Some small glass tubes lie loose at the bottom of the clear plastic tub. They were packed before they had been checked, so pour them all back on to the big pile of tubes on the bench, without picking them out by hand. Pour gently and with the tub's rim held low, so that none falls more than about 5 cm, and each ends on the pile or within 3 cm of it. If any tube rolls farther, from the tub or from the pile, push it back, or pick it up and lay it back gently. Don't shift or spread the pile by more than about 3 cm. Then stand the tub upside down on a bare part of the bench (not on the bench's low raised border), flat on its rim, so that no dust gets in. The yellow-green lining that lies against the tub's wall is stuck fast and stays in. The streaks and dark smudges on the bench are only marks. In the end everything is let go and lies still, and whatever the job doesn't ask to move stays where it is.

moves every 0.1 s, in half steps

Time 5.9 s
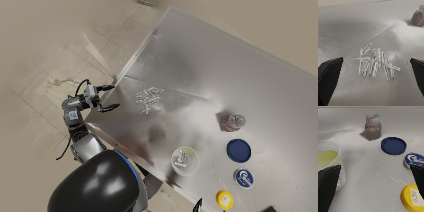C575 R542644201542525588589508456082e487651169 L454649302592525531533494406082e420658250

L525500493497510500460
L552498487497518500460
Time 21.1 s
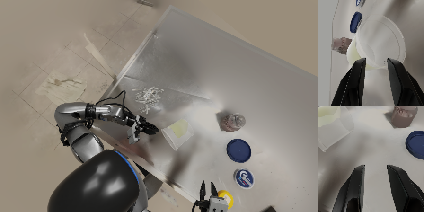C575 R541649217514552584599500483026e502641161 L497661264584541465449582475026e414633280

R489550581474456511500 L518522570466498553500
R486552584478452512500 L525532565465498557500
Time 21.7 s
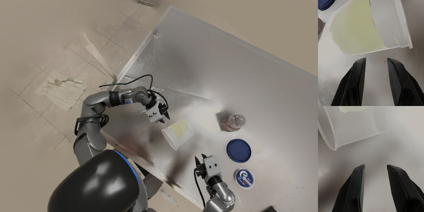C575 R538662240470567568594508534026e525636176 L509668278556564447417537458026e438638291

R486562557491444498500 L542538528476494551500
R488558549493450496500 L539530522480494546500
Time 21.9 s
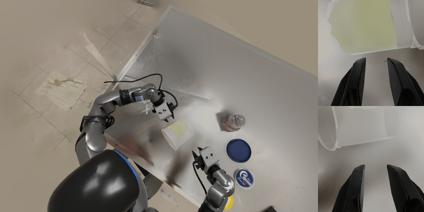C575 R537667245460567562588509546026e528637182 L512671279548567443413525457026e446639291

R493542534497462494500 L528522517486494533500
R498526526498472493500 L519514515491492525500
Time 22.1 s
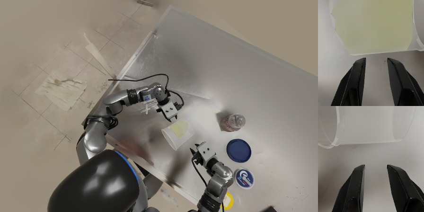C575 R535673248452569555581510558026e529638188 L516674279539570440411511455026e454639291

R502508515501484493500 L508506512496494513500
R505496512503492494500 L506496511499496504500
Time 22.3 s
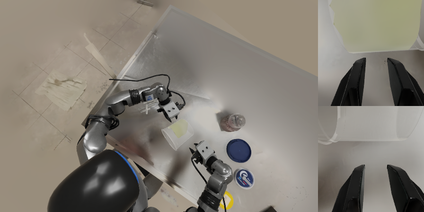C575 R535674248451570552578510561026e529639190 L516675280537570439411507454026e455639290

R506488511504496496500 L505492510
R506486514504498496500 L508488510
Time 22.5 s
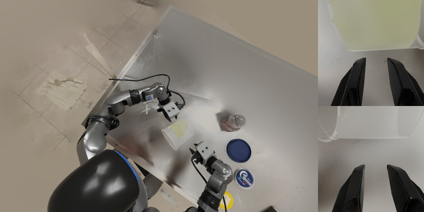C575 R536675248451570551578510562026e529639190 L516675280536571439411506454026e455639290

R506484514504498496500 L508488510
R506484514504498496500 L508488510
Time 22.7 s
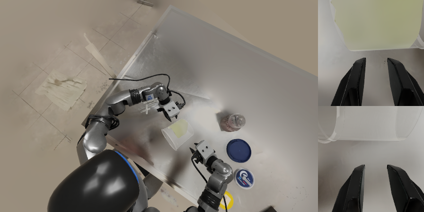C575 R536674248451570552578509562026e529638191 L516675280537571439412506454026e456639291

R505488510 L506490505
R503492506 L504492504
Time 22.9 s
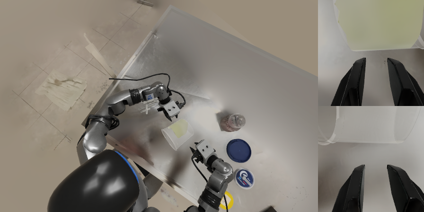C575 R536673249451570552578508563026e530638191 L516674281537570440412507453026e456638291

R503496503 L503496503
R501496501
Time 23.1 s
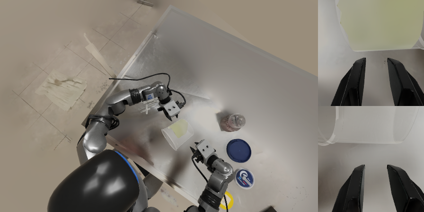C575 R536673249451570552578508562026e530638191 L516674281538570440412507453026e456638291

hold
hold
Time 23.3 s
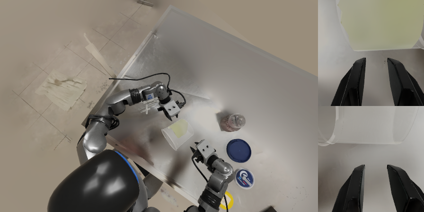C575 R536673249451570552578508562026e530638191 L517674281538570440412507453026e456638291

hold
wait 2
R492504515 L506504497
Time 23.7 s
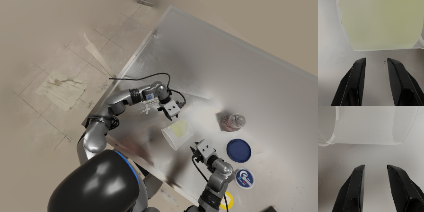C575 R536673249451570552578507563026e530638191 L517674281538570440412507453026e456638291

R487508529 L511508494
R482512535 L512510492
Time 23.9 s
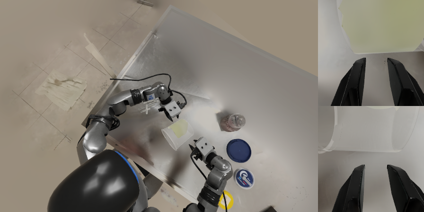C575 R534673253450569553577507563026e530639193 L518674280538570439412507453026e457639290

R483516531 L511512494
R488514522 L510508492
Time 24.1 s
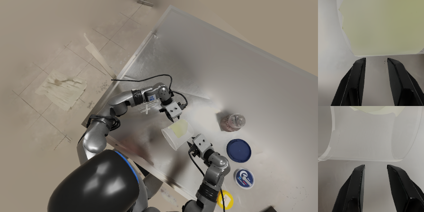C575 R533674255450569553577507563026e529640195 L519675279538570439412507454026e458639290

R490510518 L508506491
R491506513 L508504488
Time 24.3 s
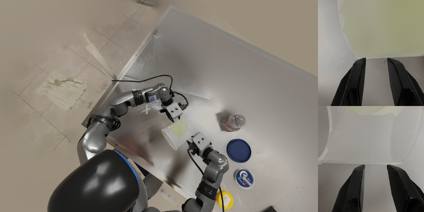C575 R533674256451570552578507563026e529640196 L519675279538570440412507453026e459639290

R489504512e506492505 L508502485
R489502512e504492504 L508502485
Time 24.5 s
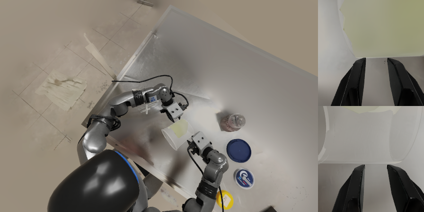C575 R533675257453572552579507562026e530639197 L520676279538571441412507452026e459639289

R486500509 L506500487
R486488509510496495500 L505488488505502491500
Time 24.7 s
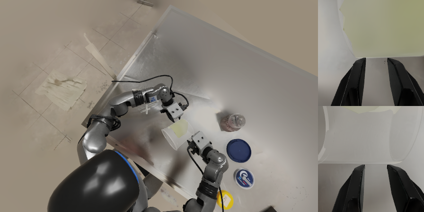C575 R533675257454572552579507561026e530639196 L520675279538571441413507452026e458639290

R486474509515496486500 L504476490510502482500
R486458509526496475500 L505460486517504469500
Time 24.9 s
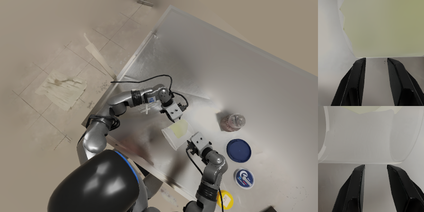C575 R533673257457573554579500562026e530638194 L520674279542572444413514453026e456639290

R489448512531496466500 L506450487522504461500
R491446513535494459500 L508446488527504455500
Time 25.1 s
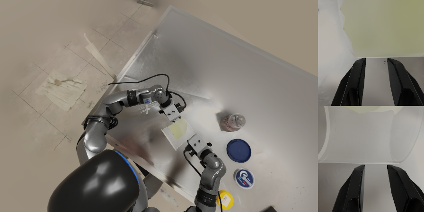C575 R533670257465572560578486562026e529638190 L520670279549571450415527454026e452639291

R492446512536494457500 L508448488530502452500
R492452512536494457500 L511452488530504449500
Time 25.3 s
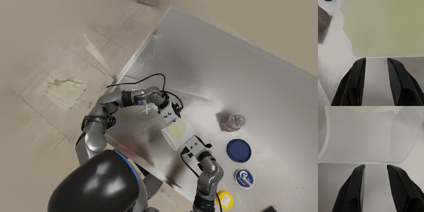C575 R533666257475571566574471560026e529638186 L520666279559568457420542457026e447639291

R492456512537494456500 L511454488530504449500
R494462513537494456500 L509460490530504449500
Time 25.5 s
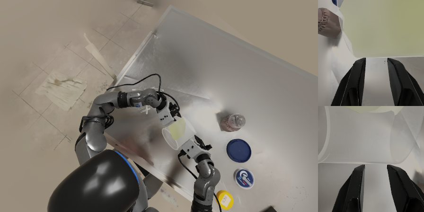C575 R534664257484567572569455557026e527638183 L520664280568564463427556462026e444639291

R492466512537494456500 L509464490531504450500
R492470512536494454500 L509468490531506450500
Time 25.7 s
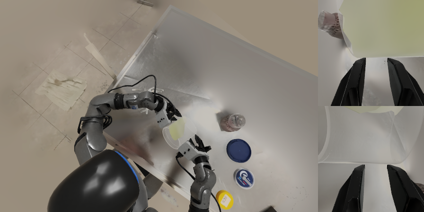C575 R535662258493561579562441552026e525639180 L521662280576557469435569468026e440640290

R492474509537494453500 L509472490531506450500
R491482510536492454500 L506480487531506450500
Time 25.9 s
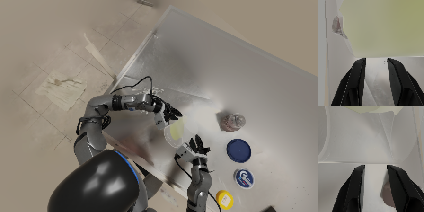C575 R535661258501554584553428545026e523639177 L522660281584549475446580475026e438641289

R489488509536492454500 L505486488531506450500
R486496509533492454500 L504492487533506452500
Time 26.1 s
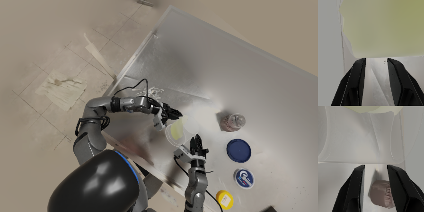C575 R536660259508545589541417538026e521640175 L522659281590539479458589484026e436643288

R486502506533492454500 L502498486533506452500
R485510505533492454500e467528492 L502506486532506453500
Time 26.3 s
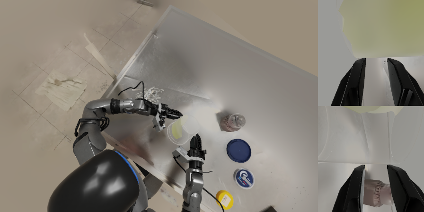C575 R537660259513534593528409529026e519642174 L523659282595527483471596493026e434645286

R483518504532492456500e466530496 L501514484532506453500
R482522502529492459500 L499520483530506457500
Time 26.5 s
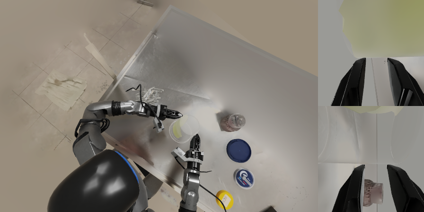C575 R538661260517522596515403520026e516644174 L524660282598515486485599503026e434647284

R480526501528490460500 L496524480529508459500
R477528501522490469500 L495524482522508469500
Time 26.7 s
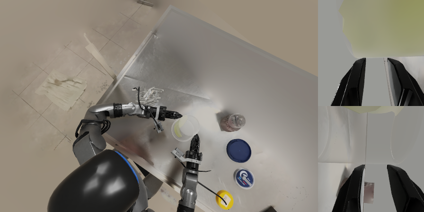C575 R538663260519512597502401512026e515646175 L524661282599504486497599513026e435649283

R476528500516492477500 L493524481519508476500
R477528501508492488500 L493524481509506487500
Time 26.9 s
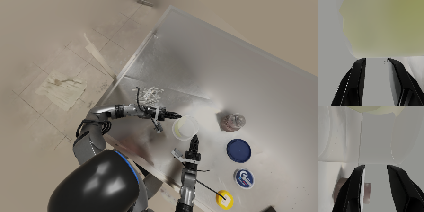C575 R538665260519506598495400507026e514647176 L524663282599499485504598519026e436650282

R477526501504492496500 L495526479503506494500
R479520500501492501500 L493520483497506500500
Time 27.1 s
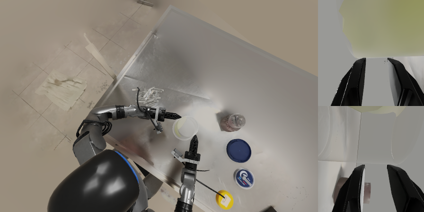C575 R538666260519504598492400506026e514648176 L524664282599497485506598520026e437651281

R480512498500494503500 L492512488497506500500
R487510491499494504500 L487508494496504502500
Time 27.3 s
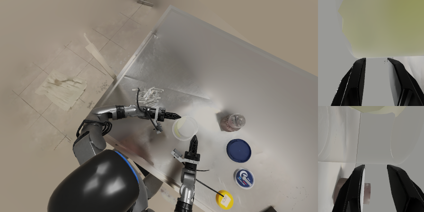C575 R538666260518504598492400505026e514648176 L523664282599497485506598519026e437651281

R493510483499494504500 L482508502
R500502467499496504524 L471500514497504503524
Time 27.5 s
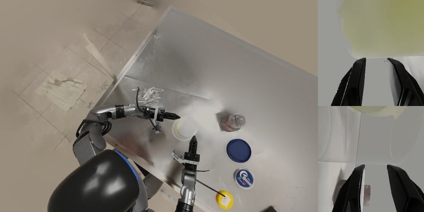C575 R537667258515505599491401506031e514647175 L522665282598497483506598519031e436650282

R509494454499500504524 L463492523497502500524
R509480454500500506513 L460482526497500500513
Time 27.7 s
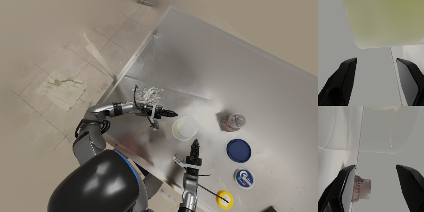C575 R539666254516506599491401507048e514645172 L519664285598498483506598520048e434648283

R506470460503498506500 L463474520
R503478476 L477478511
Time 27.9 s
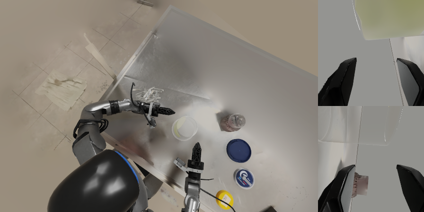C575 R540664252515506599492401507049e515642170 L517662286598498483506598520049e432646284

R498490487 L487490502
R496500496 L493500499
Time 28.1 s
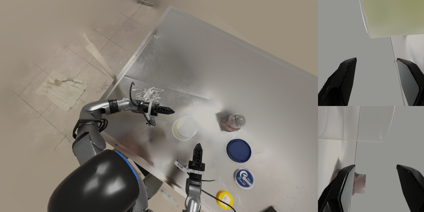C575 R540662251515505599492401506049e515641169 L516660287598497482507598519049e431645284

R494504495 L493504499
R495506493 L493504499
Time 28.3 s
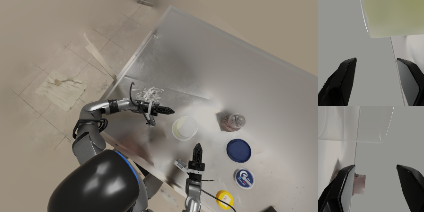C575 R540662251515504599492400506049e515641169 L516660287598497482507598519049e431645284

R495506493 L494504500
R498504496 L496502499
